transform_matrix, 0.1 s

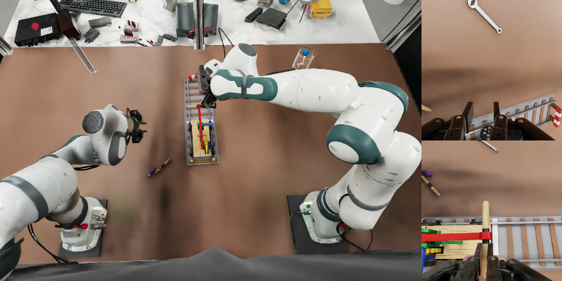R 435 -10 205, -2 42 -91, 100 5 0, 9. L 335 261 180, 41 -17 -89, 91 4 41, 30. Camera -154 -9 1117, 41 -2 -91, -3 -100 2
right matrix: -0.049 0.999 -0.022 0.435 0.906 0.053 0.421 -0.010 0.421 0.001 -0.907 0.205; gripper: 0.009
left matrix: 0.034 0.909 0.415 0.335 0.984 0.042 -0.174 0.261 -0.175 0.414 -0.893 0.180; gripper: 0.030

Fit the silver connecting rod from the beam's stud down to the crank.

right matrix: -0.049 0.999 -0.021 0.435 0.905 0.054 0.421 -0.010 0.422 0.002 -0.907 0.205; gripper: 0.000
left matrix: -0.100 0.906 0.410 0.346 0.958 0.200 -0.208 0.286 -0.270 0.372 -0.888 0.175
